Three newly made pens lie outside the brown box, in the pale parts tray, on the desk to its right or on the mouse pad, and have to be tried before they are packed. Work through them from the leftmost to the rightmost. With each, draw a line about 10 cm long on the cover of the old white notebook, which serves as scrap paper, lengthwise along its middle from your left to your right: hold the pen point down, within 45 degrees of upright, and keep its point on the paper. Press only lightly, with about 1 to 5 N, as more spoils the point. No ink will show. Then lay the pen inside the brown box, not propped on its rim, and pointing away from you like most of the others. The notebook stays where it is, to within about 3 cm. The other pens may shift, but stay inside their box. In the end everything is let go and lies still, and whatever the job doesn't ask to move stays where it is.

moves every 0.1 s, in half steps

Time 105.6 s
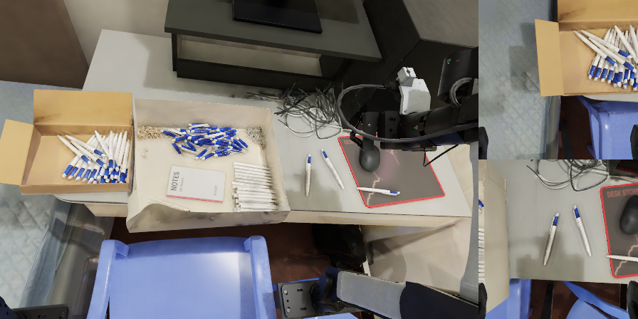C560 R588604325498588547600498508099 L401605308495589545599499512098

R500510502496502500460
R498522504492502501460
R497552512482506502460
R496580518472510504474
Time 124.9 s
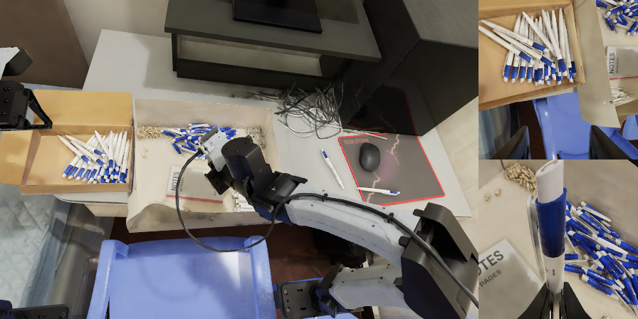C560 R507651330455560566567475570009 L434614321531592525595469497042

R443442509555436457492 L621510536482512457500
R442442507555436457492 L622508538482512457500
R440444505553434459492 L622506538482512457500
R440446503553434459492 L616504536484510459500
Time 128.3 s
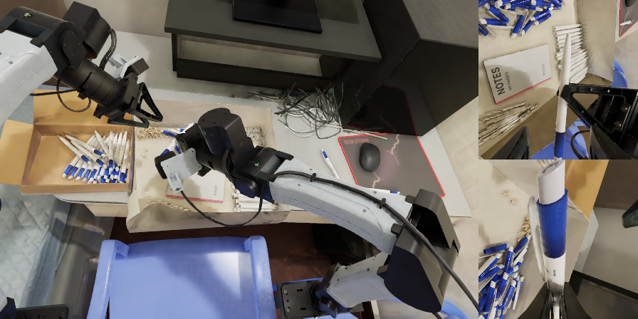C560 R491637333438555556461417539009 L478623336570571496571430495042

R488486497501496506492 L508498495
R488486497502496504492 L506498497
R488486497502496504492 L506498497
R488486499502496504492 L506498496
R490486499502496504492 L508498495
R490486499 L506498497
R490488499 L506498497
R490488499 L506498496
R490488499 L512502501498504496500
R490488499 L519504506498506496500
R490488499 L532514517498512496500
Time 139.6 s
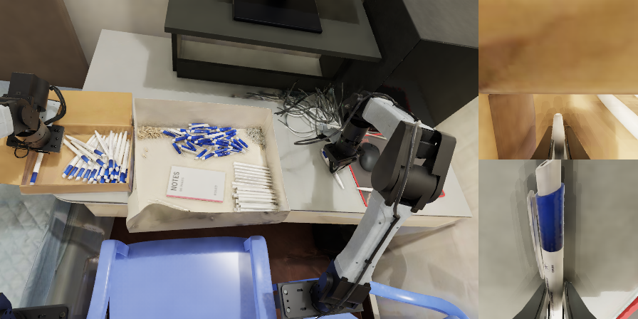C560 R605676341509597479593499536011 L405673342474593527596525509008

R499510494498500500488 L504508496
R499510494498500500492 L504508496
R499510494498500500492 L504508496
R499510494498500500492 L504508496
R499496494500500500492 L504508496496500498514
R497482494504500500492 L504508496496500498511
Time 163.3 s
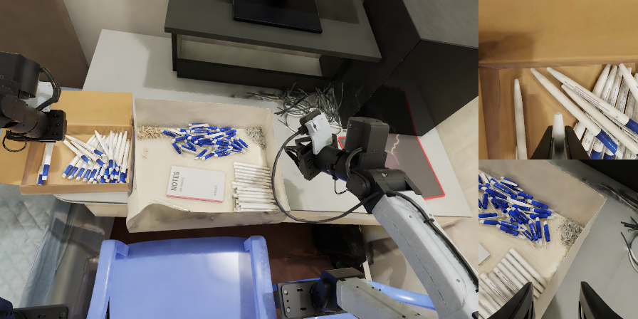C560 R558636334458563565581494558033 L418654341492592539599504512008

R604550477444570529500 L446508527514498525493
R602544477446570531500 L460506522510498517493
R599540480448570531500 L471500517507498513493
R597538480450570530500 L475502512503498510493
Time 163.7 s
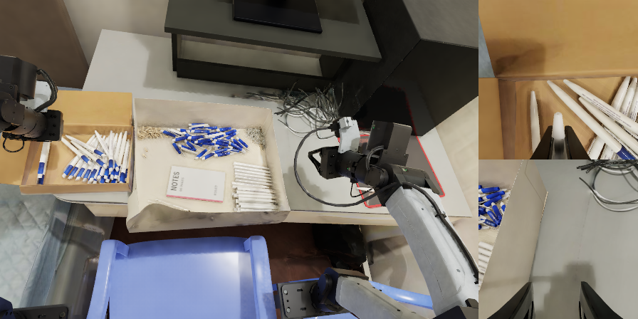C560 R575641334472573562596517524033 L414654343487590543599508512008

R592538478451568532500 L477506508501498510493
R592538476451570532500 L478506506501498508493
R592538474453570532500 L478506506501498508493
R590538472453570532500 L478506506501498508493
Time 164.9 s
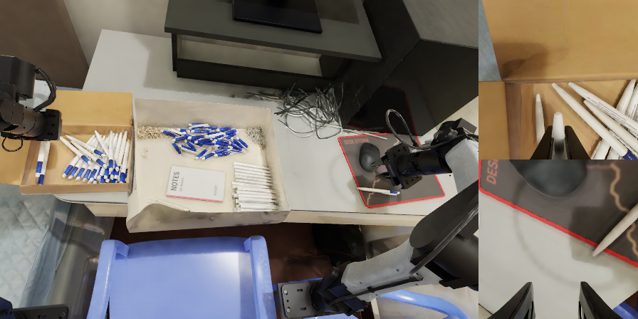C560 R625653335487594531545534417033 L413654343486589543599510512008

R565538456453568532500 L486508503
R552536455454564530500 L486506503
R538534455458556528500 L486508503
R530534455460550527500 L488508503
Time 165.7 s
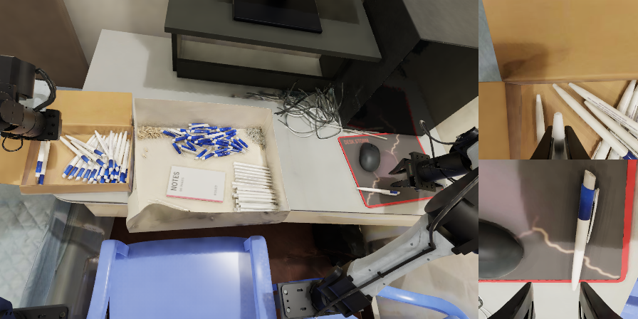C560 R642661333479596516498516401033 L413654343486589544599510512008

R485520467479510514500 L488508503
R485514467481506512500 L488506503
R487510469483504510500 L488508501
R485510469485504509500 L488506503
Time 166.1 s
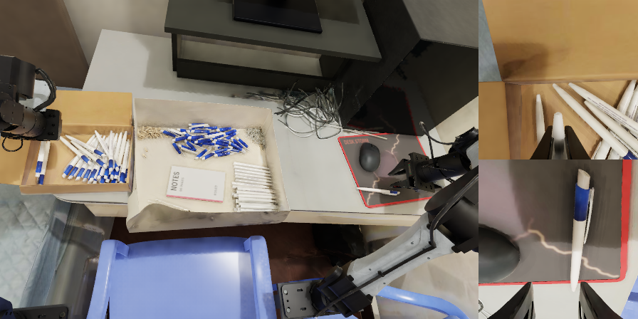C560 R642662332478596515496514401033 L413654343486589544599510512008

R485512469485504509500 L488506503
R485512469485504509500 L488506503
R485512469485502509500 L488506503
R485512469485502509500 L488508503
R485512469485502509500 L488508503
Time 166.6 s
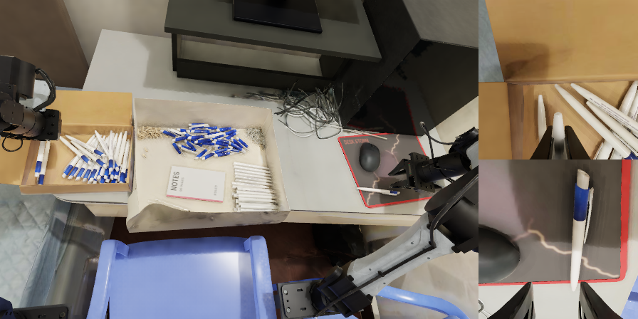C560 R642662332478596515495514401033 L413654344485589544599511512008

R485512469485502509500 L492506501
R485512469485502509500 L494506501
R488512473487502507500 L496506500
R490508481490502505500 L496506500
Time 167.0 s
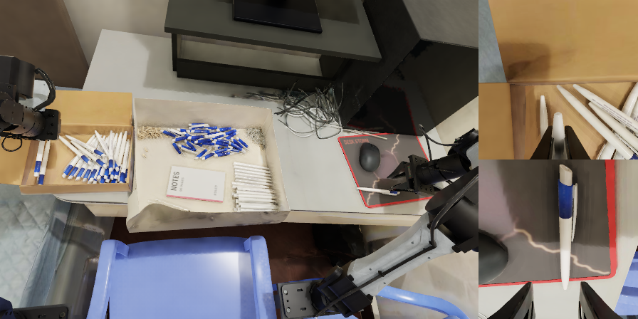C560 R642663330476596511494510401033 L412654344484589544599512512008

R491506487492500503500 L496506500
R493504491 L496506500
R493504493 L496506500
R494504495 L496506500
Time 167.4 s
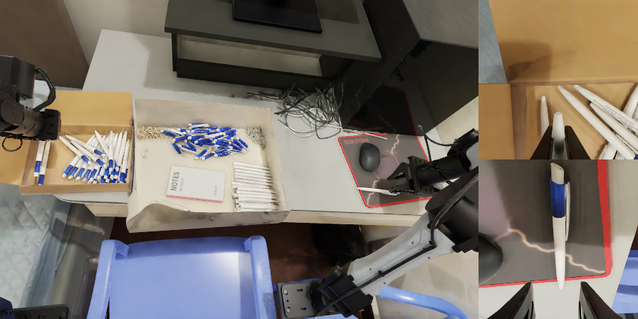C560 R641663329476596510494508401033 L412655344484589543598512512008

R494504497 L498504500
R494504497
R496502496
R496502496
R496502498
R496502498
R496502498
R498502498
R494508499496500504500 L498506498494500499493
R490514501495498506500 L496512498490498499493
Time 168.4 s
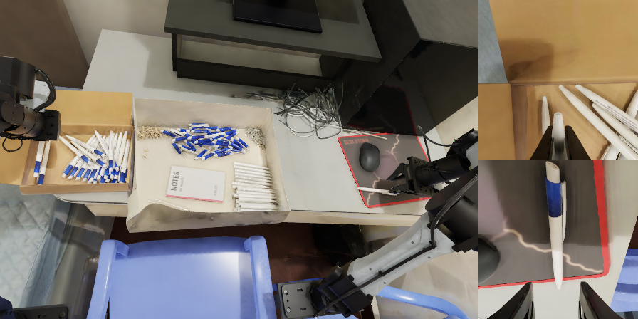C560 R641664328474596508494507400033 L412656344483589542598513513008

R484526503489496511500 L492526497480496500493
R480532506487496515500 L488530499472496498493
R481534508489496513500 L488530501476496498493
R478532506491496511500 L488532495480496498493
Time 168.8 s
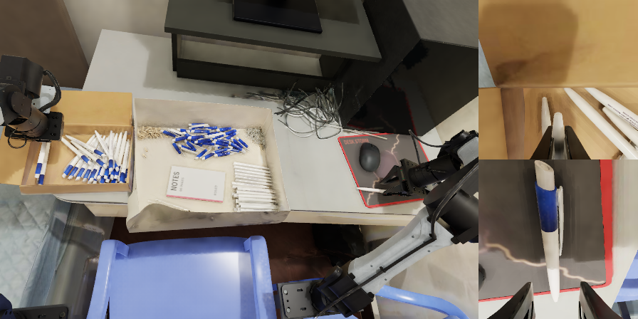C560 R639670329468595502495500400033 L410663344483594531598514512008

R484526503495496506500 L495532488486498499493
R490522505 L499528494494498499493
R492520505 L500524500
R494522504 L500526500
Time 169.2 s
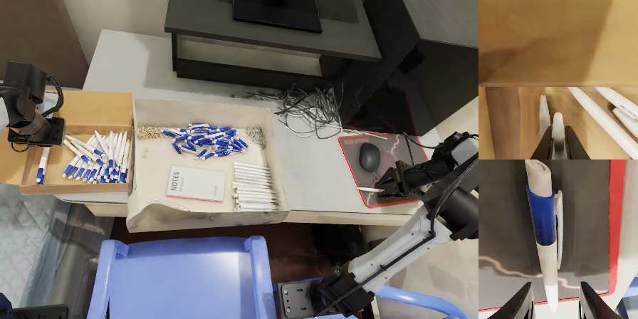C560 R639673329466594499496498400033 L409668343483595527598514512008

R494522504 L500528500
R492524503 L500526500
R492520503 L500520502
R492518503 L500516502
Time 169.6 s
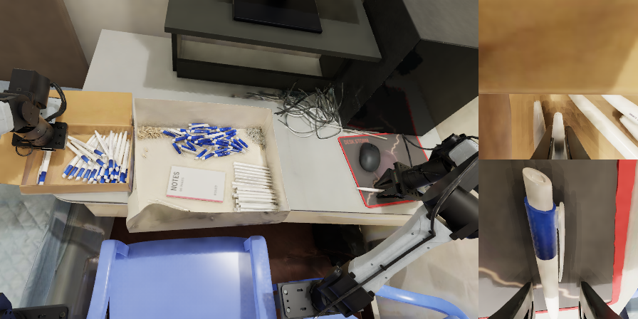C560 R639675329466594500496498400033 L409672343483595527598514512008

R492514505 L500510502
R492512503 L500508500
R492510503500498502467 L502504498
R492510503500498502467 L502504496
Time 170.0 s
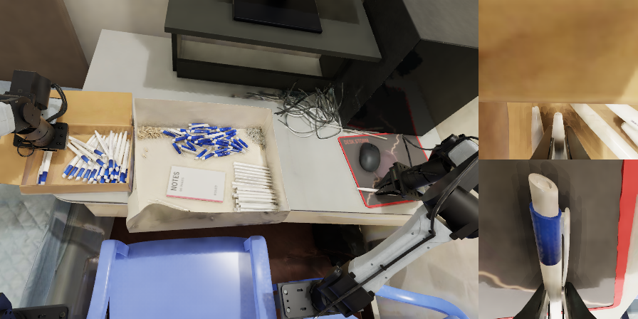C560 R639675329467594500496498400011 L409673344483595528598514513008

R490508503500498502488 L502504496
R492508503500498502492 L502502496
R492508503500498502492
R492508503500498502492
R488494503502498500492 L502502496498500498514
R486478503504498498492 L502502496498500498510
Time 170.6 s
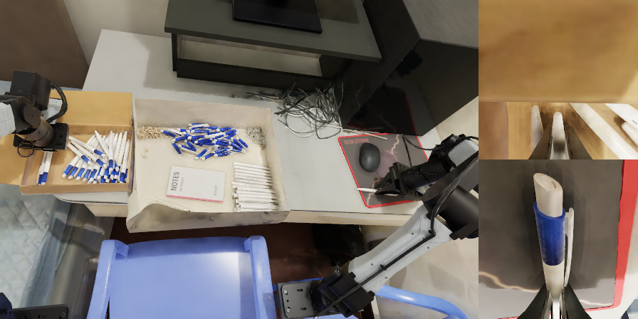C560 R639675329467594500496498400009 L409673343483595528598514513014

R468456507510492495492 L502494496498500498508
R451434508515486491492 L504486496
R417408513523476488492 L509462493497500492500
R397392521533468487492 L515440493499500488500
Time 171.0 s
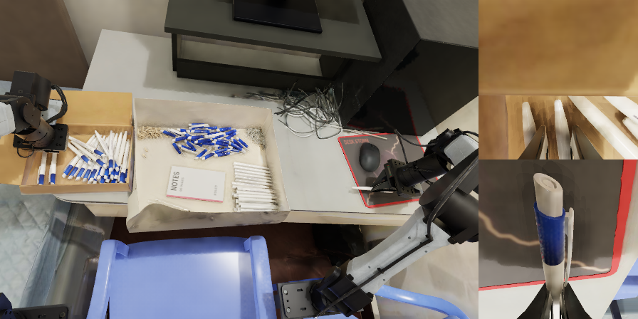C560 R629668329469595500503501400009 L409673342483595525598514512018

R375392523537460489492 L525402484503500484500
R366400524539458491492 L532372477506500479500
R359408522538456493492 L540356456506500479500
R359412522540456493492 L545356444506500479500
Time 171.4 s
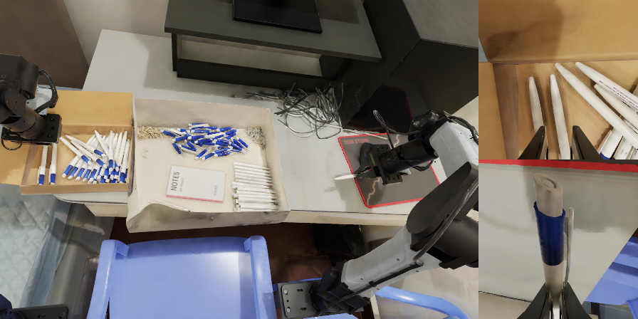C560 R607653331473596508526516405009 L412658340489595528599508512018

R359414522540456495492 L546382430500500482523
R357418518540458495492 L546404426499500484523
R353428517540458495492 L545424434497500488513
R349438515542458492492 L539436440497500490500
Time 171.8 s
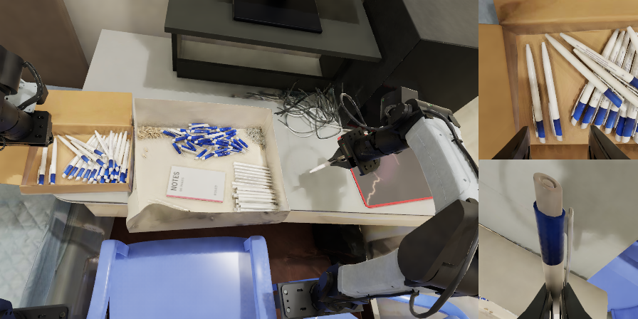C560 R582642332473595517552529419009 L416646331493596528599504512041

R349454515542458492492 L530450455499498492500
R351464519543460490492 L523458466501498492500
R355478522545462490492 L520466478501498494500
R356484526549464488492 L517472485501498494500
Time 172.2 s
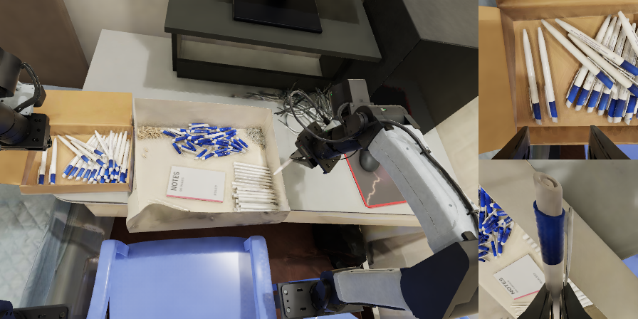C560 R554639330472593522573536442009 L418643327493596526599504512041

R356494530553464487492 L517474489503500494500
R356500534557466489492 L515474491503500494500
R357506536559466491492 L513474493503500494500
R355514541559468491492 L513472493505500494500
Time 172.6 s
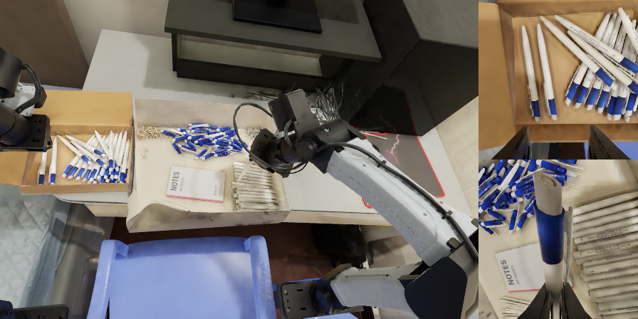C560 R530644328472590533587538470009 L418643326493596526599504512041

R355518543559468491492 L513472493505500494500
R355518543559470491492 L514472495505500494500
R365510542558472493492 L514472495505500494500
R373502539556472495492 L514472495505500494500
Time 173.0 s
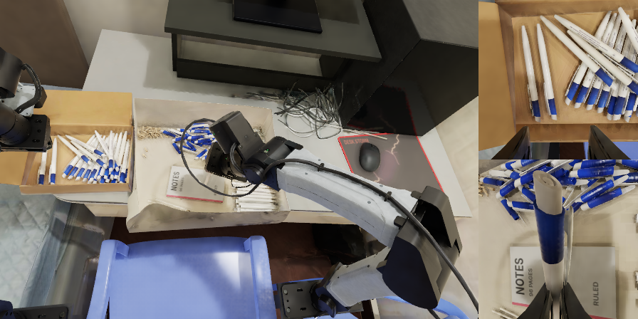C560 R508654328472585544594533496009 L418643326493596526599504512041

R391496537550476498492 L514472495505500494500
R401490537544478500492 L514472495505500494500
R419486537538484503492 L514474495506500496500
R431486536532488503492 L510480499
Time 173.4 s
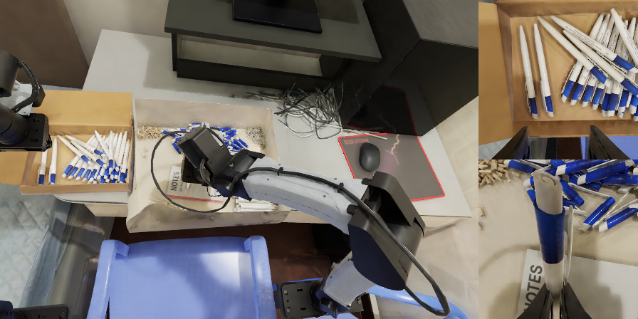C560 R497661329472581551596526511009 L419640326495596527599502512041

R450482530524492504492 L506490499
R462478527521496506492 L502498500
R472468524517498509492 L502498502
R476470520515498509492
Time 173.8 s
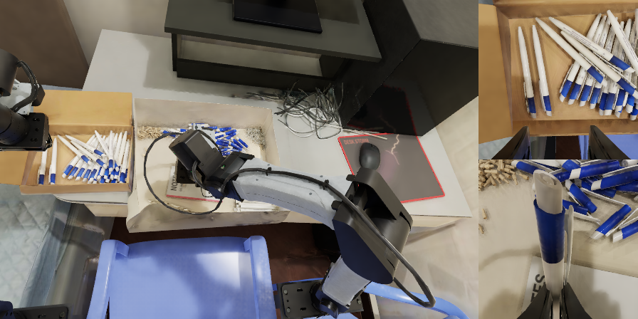C560 R494663330472580553596524514009 L419640325495596528599501512041

R477470518513498509492
R477470518513498509492
R477470518513498509492
R477470518513498509492
R477470518513498509492
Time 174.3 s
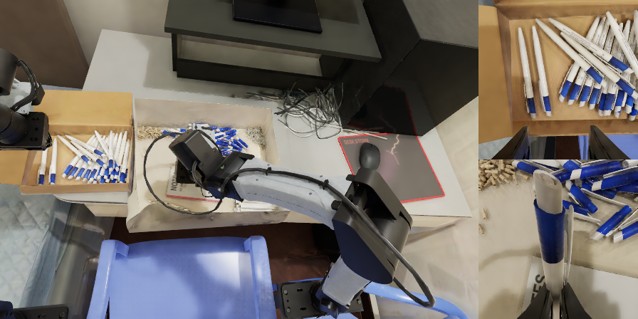C560 R494662330472580553596524515009 L420639326495596528599501513041

R477470518513498509492
R479472516513500509492
R483476513511500507492
R485478511509500507492
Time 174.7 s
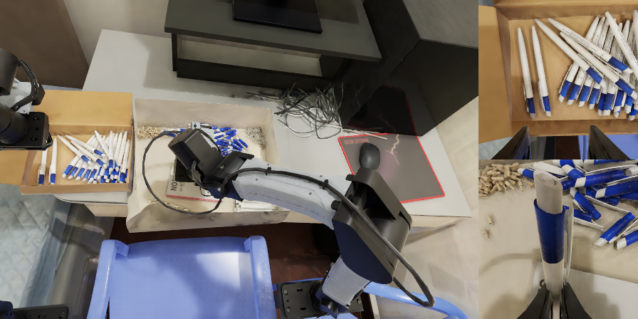C560 R493661331471579555596525515009 L420639326495596528599501512041

R485478511509500507492
R485478511509500507492
R485478511509500507492
R485478509509498507492
R485478509509498507492
R487480509506498505492
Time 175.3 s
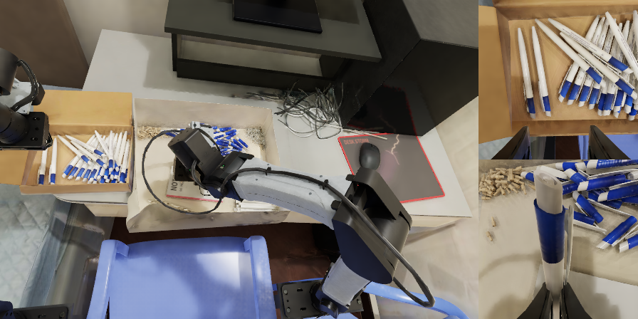C560 R492661332470578556595525516009 L420639326495596528599501512041

R489484507506500505492
R491484507506500505492
R490484505504500504492
R490486505504500504492
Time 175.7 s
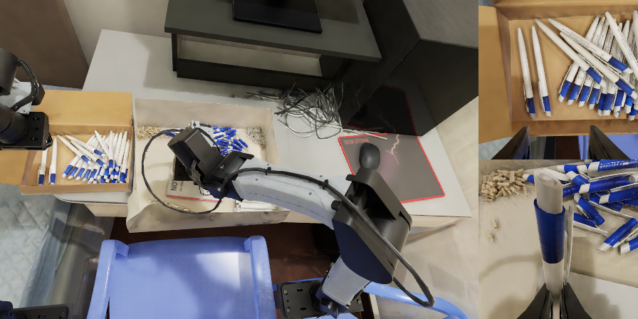C560 R492660332470577556595526516009 L420639326495596528599501512041

R492486505
R492488505
R494488504
R494488504
R494492504
R494496504
R494500504
R494504503
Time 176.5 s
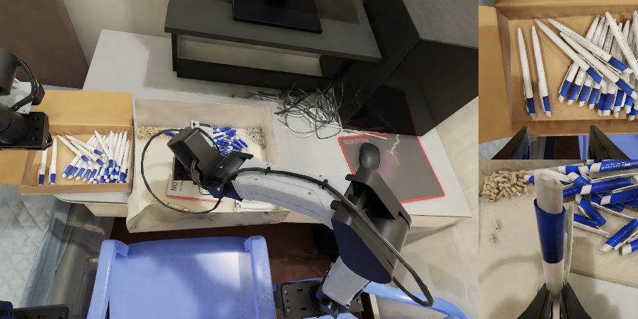C560 R492661332470577556595526516009 L420639326495596528599501512041

R494506503
R496508502
R498512500
R500514500
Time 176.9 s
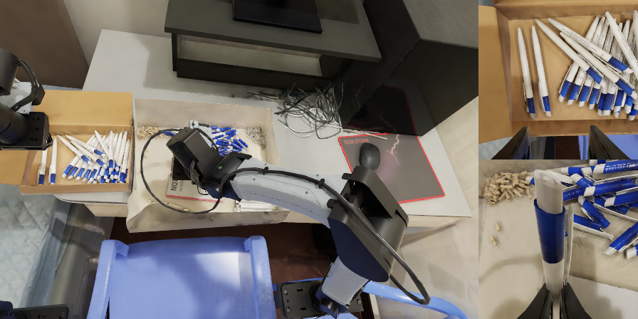C560 R491661333469576557595527516009 L420639326495596528599501512041

R500516498
R502514498
R502514498
R500500500
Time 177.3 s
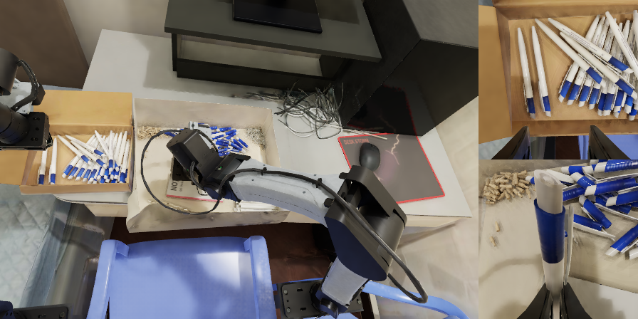C560 R491662333469576557595527516009 L420639326495596528599501512041

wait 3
R502502500
R506508499
R512514497
R519520492
R527522490
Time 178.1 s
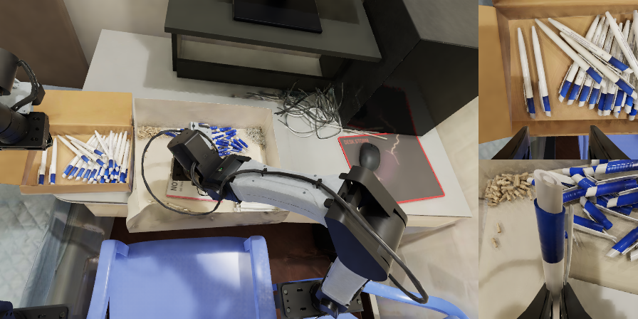C560 R491662333467574558594529517009 L420639326495596528599501512041

R535522487
R541522484496500494492
R547522482493500493492
R550522480493498491492
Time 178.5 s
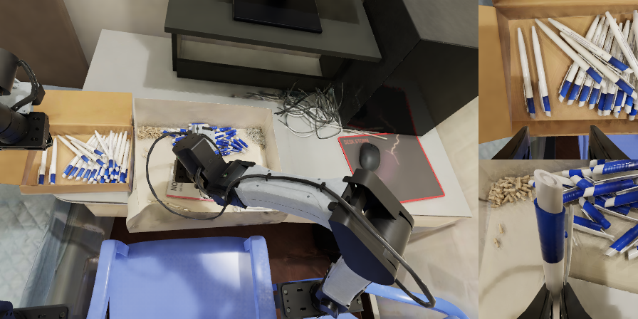C560 R492662332465572560593531517009 L420639326495596528599501512041

R554522479493498491492
R554520479493498491492
R552520479491498491492
R553520481491498491492
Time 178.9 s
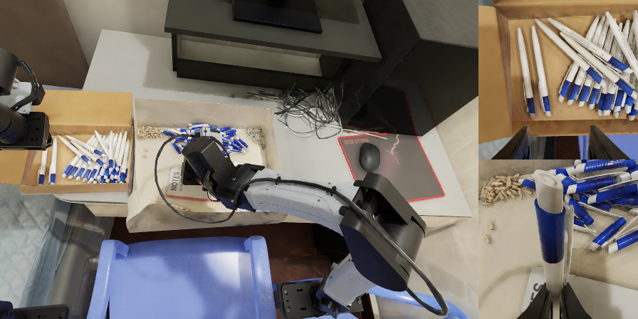C560 R496662331465572560594531517009 L420639326495596528599501512041

R551520484491498491492
R553520483491498491492
R553520483491498491492
R553520483491498491492
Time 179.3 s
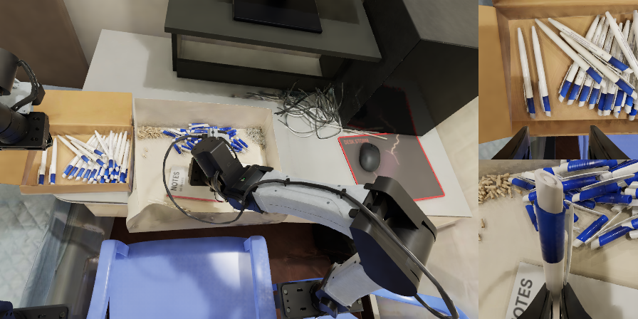C560 R501662331465572560594531517009 L420639326495596528599501512041

R551520484493498491492
R551522484493498491492
R551526484493498491492
R551526484493498491492
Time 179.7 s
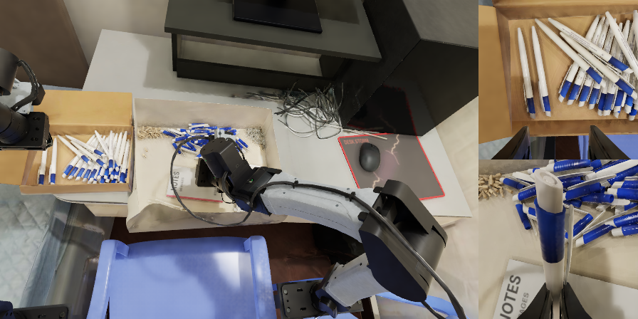C560 R504662331465572560594531517009 L420639326495596528599501512041

R553526483491498491492
R553528483491500491492
R555528483491500491492
R555532481491498489492
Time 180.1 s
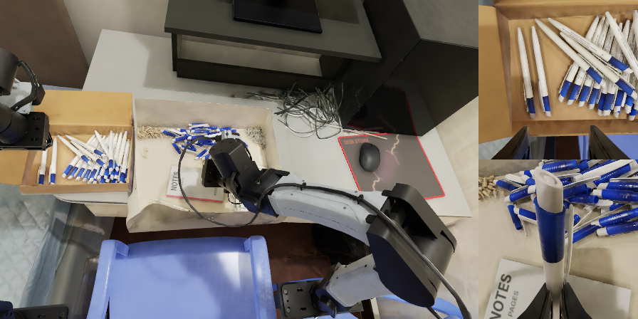C560 R508662331465572560593532517009 L420639326495596528599501512041

R555536481491498489492
R555534481491498489492
R555532481491500487492
R552532479491500487492
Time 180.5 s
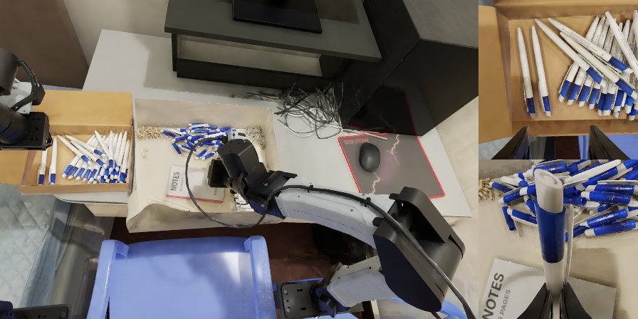C560 R511662331463571561593533518009 L420639326495596528599501512041

R550532480491500487492
R550536478491500487492
R550540480489500487492
R550538480489500487492
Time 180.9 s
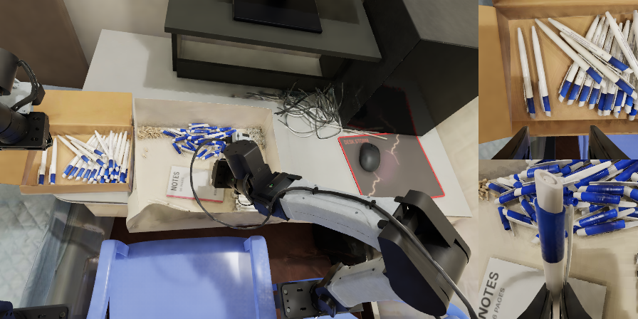C560 R513662331463570561593533518009 L420639326495596528599501512041

R550538478489500485492
R548536478489500485492
R542540478489500485492
R540538478489500485492
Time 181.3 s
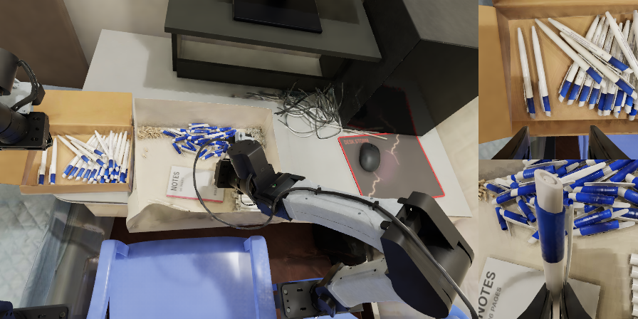C560 R514662331463570561592533519009 L420639326495596528599501512041

R538538477489500485492
R538538477489500485492
R538538477489500485492
R538536479489500485492
R538536477489500485492
R500500500500500500492
R500500500
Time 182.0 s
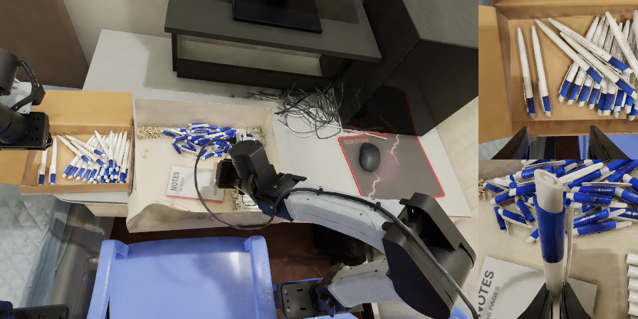C560 R515662331463570561592533519009 L420639326495596528599501512041

hold
R504504498
R502502498
hold
R502502498
R502502498
R502504498
R502504498
R502502500
R502502500
R502502498
R502504498
R502504498
hold
hold
hold
hold
hold
R502502498
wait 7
R500492500502498500492 L504500500
R500480500506498501492 L508498501500500496500
R492462501516488497492 L516496503497502492500
R486446501523478492492 L524492504497504488500
R474438506537466485492 L539488505495506484500
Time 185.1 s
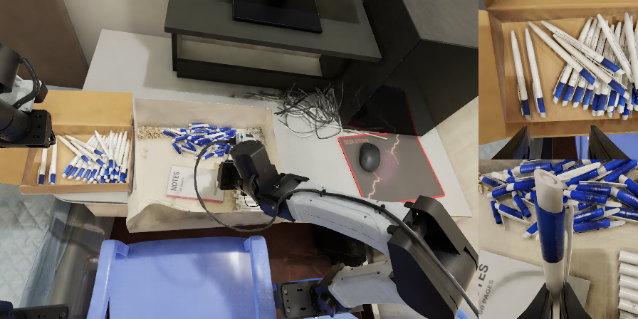C560 R516661330464571561593527524009 L422638327499596528599498511041

R459428510546456478492 L550488502492506479500
R447424513552446473492 L564484503490508473500
R441420517556442471492 L572484502487510469500
R438410523560440471492 L585480503487512463500
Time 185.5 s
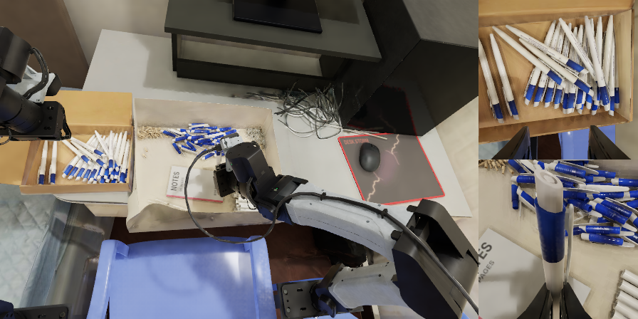C560 R513659328461569561586504550009 L431635329511596525599487506041

R434408524562438471492 L593478502484512459500
R434408522562438471492 L596476500484512457500
R434410522562438471492 L600474499482514455500
R432412522562438471492 L600474497482514455500
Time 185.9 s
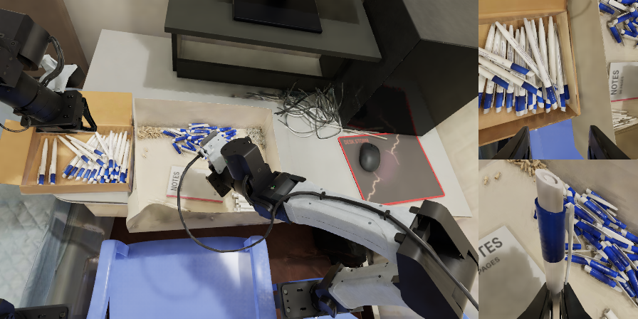C560 R509654329456564563565474572009 L445631332531593519595468500041

R431414520562436469492 L600472497482514455500
R429420516560436469492 L594474496482512457500
R429424514558434469492 L590474496482512459500
R429426510558434469492 L584474497483512461500
